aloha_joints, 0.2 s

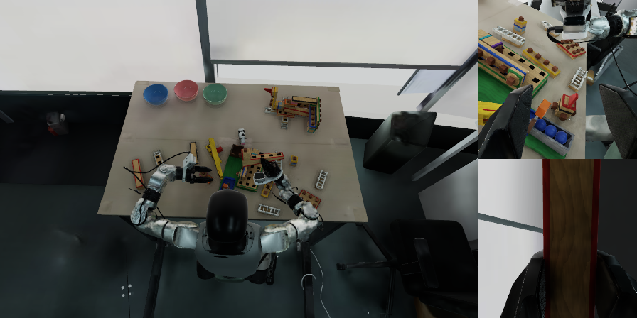R joints -43 -54 55 7 -50 19 -73, 317 -104 259, 30 60 74, -89 -9 44, 31. L joints -36 73 -17 -4 -72 37 -62, 263 98 188, 12 -97 -21, -90 -20 38, 52. Camera -180 -18 1139, 48 0 -88, 4 -100 2
[-0.623, 1.276, -0.289, -0.064, -1.258, 0.638, -1.084, 0.64, -0.748, -0.945, 0.964, 0.121, -0.880, 0.339, -1.269, 0.38]

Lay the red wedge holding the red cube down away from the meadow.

[-0.668, 1.222, -0.319, -0.041, -1.251, 0.636, -1.118, 0.64, -0.779, -0.972, 1.053, 0.127, -1.037, 0.340, -1.255, 0.00]
